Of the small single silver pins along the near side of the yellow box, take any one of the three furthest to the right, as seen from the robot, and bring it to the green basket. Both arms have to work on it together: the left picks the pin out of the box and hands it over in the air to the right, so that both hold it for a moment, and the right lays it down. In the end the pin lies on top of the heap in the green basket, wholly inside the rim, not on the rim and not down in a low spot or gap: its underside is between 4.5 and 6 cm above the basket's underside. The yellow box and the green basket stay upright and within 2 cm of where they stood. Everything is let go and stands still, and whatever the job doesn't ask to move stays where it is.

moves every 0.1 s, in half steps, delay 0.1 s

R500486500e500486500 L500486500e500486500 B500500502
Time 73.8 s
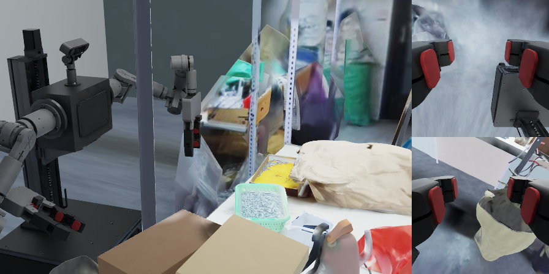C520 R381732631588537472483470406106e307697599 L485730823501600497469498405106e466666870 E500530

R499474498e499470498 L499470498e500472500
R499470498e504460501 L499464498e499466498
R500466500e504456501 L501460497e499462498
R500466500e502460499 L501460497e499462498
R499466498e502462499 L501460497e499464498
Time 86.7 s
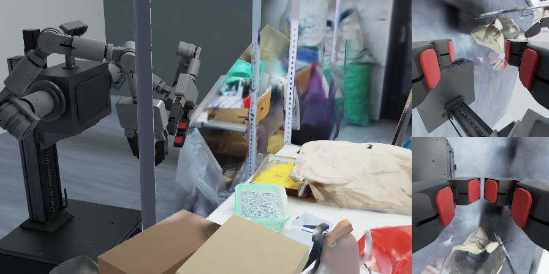C520 R450689688512595528595497468003e370567659 L467687750477572434473430434106e464661854 E500530

R497498503
R497498503e504504480
R497498503499498503500e505504475
R498496501
R498498501
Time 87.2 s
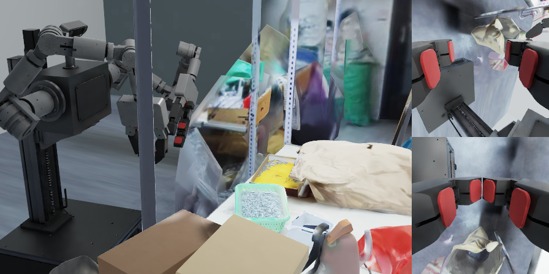C520 R450688689511596527595498468006e371568656 L467687750477572434473430434106e464661854 E500530

R496498501499500503500
R497496503
R497498503e504504480
Re503504478
hold
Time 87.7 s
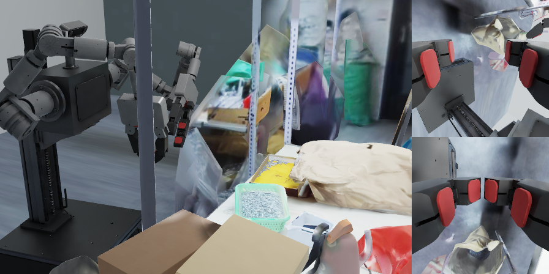C520 R448687690509596527595500469003e371568655 L467687750477572434473430434106e464661854 E500530

hold
hold
hold
hold
hold
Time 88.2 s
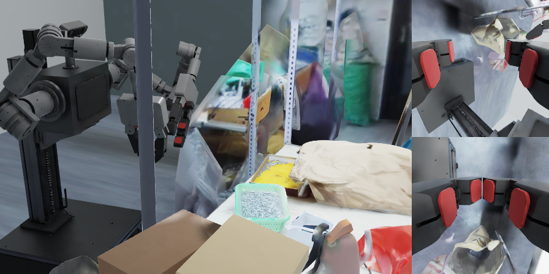C520 R449688690509596527595500468011e371568654 L467687750477572434473430434106e464661854 E500530

hold
hold
hold
hold
hold
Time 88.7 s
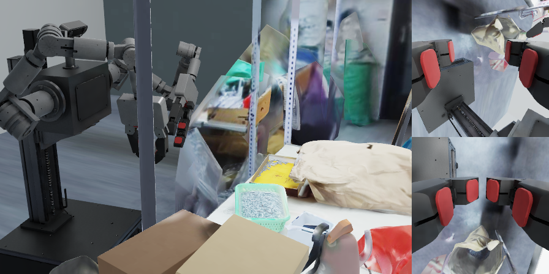C520 R449688690509596527595500469003e371568654 L467687750477572434473430434106e464661854 E500530

hold
hold
hold
hold
hold
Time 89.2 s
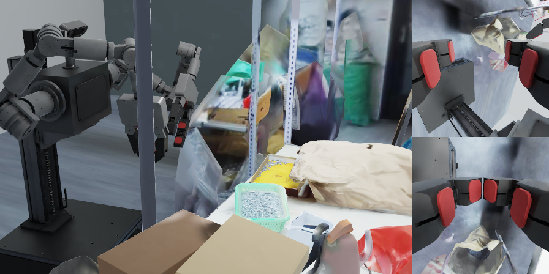C520 R449688690509596527595500469003e371568654 L467687750477572434473430434106e464661854 E500530

hold
hold
hold
hold
hold
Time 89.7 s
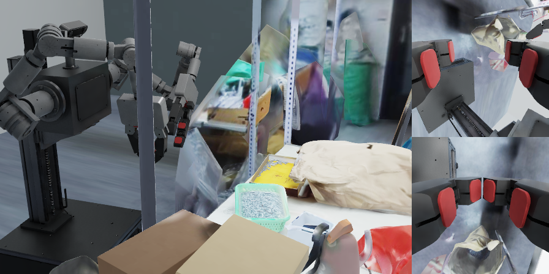C520 R449688690509596527595500469009e371568654 L467687750477572434473430434106e464661854 E500530

hold
hold
hold
hold
hold
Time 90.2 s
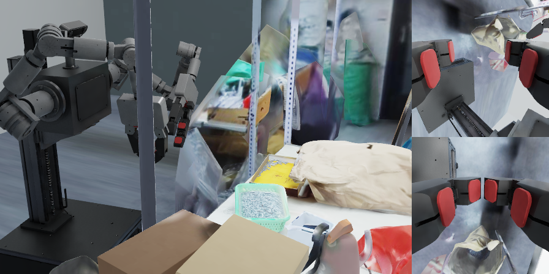C520 R449688690509596527595500469003e371568654 L467687750477572434473430434106e464661854 E500530

hold
hold
hold
hold
hold
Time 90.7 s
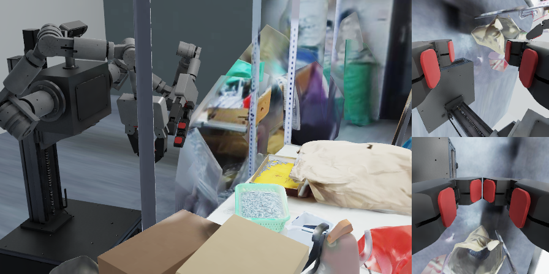C520 R449688690509596527595500469009e371568654 L467687750477572434473430434106e464661854 E500530

hold
hold
B505500500
B510500500
B515500499
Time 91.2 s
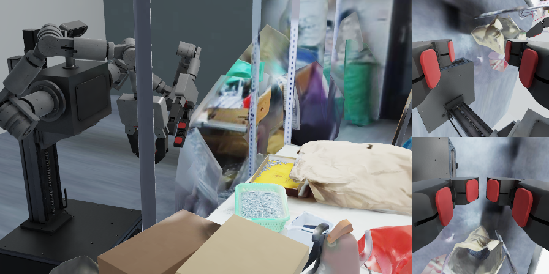C520 R449688689509596527595500469003e372568654 L467687750477572434473430434106e465661854 E500530

B518500499
B520500499
B520501498
B520501498
B520501498
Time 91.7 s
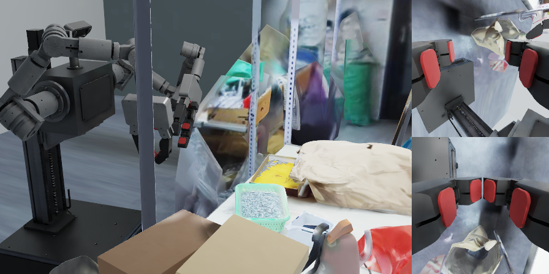C520 R454688687509596527595500468004e377568652 L473687748477572434473430434106e470661852 E500530

B520501498
B520501498
B520501498
B521501498
B521501498
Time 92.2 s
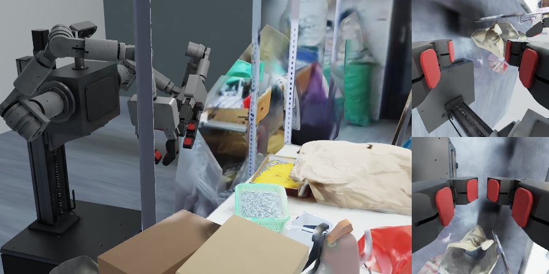C520 R460688685509596527595500468003e383568650 L479687745477572434473430434106e477661850 E500530

B521501498
B521501499
B520501498
B520501498
B520501498
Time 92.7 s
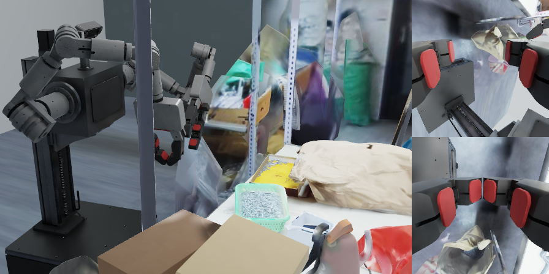C520 R466688683509596527595500468003e388568648 L485687743477572434473430434106e483661847 E500530

B520501498
B520501498
B521501498
B520501498
B521501498
